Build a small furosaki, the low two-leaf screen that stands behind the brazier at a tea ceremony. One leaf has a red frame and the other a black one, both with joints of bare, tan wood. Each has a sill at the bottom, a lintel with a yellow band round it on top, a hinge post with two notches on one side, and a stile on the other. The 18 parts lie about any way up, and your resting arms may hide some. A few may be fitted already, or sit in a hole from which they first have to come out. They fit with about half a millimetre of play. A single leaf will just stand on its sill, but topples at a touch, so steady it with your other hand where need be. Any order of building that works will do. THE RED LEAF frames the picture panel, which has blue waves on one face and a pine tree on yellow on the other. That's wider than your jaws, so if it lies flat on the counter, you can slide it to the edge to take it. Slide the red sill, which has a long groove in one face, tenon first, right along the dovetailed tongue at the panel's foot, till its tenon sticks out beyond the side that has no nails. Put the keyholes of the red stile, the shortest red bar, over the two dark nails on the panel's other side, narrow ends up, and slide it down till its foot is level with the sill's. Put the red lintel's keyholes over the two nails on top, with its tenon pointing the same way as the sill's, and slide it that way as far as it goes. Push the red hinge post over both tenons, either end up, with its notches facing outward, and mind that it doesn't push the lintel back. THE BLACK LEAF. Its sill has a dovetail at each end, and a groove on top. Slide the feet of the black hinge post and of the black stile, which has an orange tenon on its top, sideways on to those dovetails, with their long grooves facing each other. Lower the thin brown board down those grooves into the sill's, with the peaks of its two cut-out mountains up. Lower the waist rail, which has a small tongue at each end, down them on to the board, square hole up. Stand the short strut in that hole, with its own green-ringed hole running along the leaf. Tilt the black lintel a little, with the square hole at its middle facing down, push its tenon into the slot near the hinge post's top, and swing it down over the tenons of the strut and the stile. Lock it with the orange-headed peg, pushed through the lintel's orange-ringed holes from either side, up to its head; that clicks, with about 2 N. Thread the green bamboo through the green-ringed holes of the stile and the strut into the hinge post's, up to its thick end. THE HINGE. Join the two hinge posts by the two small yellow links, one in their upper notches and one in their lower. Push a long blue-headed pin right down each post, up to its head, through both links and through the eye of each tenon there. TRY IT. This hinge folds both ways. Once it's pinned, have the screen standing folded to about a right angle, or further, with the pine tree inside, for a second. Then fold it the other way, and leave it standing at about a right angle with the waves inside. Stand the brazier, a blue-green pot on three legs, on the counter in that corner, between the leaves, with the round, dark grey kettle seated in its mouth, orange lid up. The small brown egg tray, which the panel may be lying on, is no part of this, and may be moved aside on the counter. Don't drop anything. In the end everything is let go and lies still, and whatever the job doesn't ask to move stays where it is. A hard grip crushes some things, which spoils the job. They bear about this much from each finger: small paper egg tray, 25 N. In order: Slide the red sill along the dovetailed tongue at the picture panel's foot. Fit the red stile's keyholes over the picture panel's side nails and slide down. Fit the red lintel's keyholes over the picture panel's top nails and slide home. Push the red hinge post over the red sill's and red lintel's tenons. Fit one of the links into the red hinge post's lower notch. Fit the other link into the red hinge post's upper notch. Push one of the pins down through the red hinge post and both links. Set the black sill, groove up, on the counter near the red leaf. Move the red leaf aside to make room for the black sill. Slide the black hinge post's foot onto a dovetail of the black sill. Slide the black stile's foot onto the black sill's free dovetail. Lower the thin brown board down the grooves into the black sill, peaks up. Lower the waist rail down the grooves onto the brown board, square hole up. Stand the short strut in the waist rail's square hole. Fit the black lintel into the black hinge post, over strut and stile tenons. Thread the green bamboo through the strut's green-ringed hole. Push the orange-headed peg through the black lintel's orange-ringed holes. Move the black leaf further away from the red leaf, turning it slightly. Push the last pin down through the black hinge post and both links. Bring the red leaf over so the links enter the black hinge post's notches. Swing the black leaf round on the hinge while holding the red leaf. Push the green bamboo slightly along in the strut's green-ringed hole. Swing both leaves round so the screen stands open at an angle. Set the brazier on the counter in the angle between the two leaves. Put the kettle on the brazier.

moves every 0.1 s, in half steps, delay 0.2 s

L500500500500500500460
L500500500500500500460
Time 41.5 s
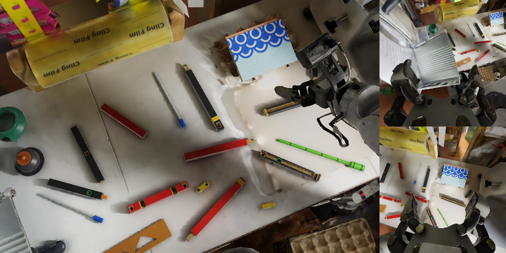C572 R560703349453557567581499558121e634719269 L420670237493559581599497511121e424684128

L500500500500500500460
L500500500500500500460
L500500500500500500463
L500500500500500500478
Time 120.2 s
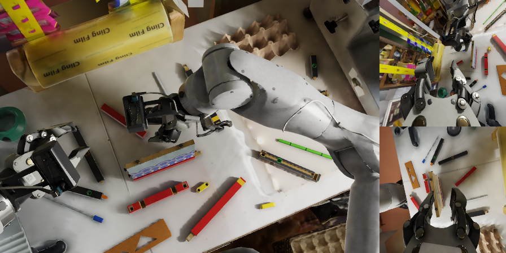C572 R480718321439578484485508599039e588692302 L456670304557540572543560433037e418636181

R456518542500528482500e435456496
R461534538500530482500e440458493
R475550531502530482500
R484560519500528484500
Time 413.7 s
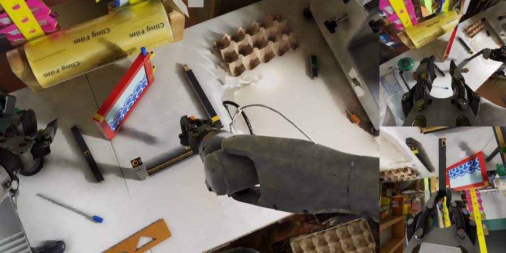C572 R504721327469575558408491462018e586632267 L435691318527558577596484478031e424632194

hold
hold
hold
hold
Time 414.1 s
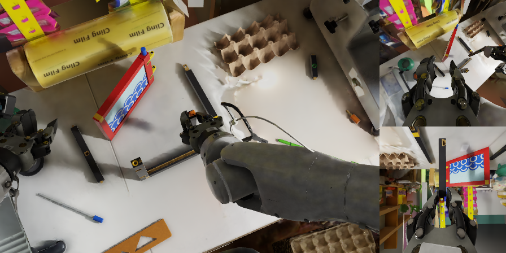C572 R505719329468570564410499457018e585631266 L435691318527558577596484478031e424632194

R518530510e516518530
R551588521e549560583
R561612513e559576593
R538576496490502500490e535548553
R510524494494502501490
hold
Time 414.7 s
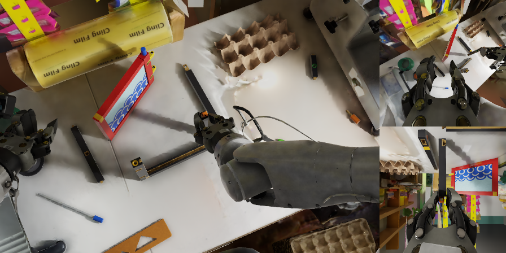C572 R512732332469569565410500456018e591639276 L435691318527558577596484478031e424632194

hold
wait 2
L516512500495508503500e502500511
L561542495482528515500e504504536
L610582483469554530500e510510568
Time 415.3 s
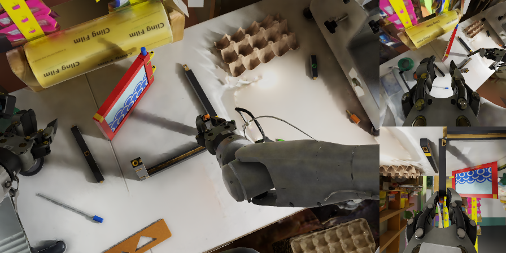C572 R513734332469570564410499457018e592640278 L436691317528559576596484477031e424632195

L638608469460572540500e514518593
L634620458459582546500e517530608
L615614454461582547500e519542609
L587596460471572541500e517548598
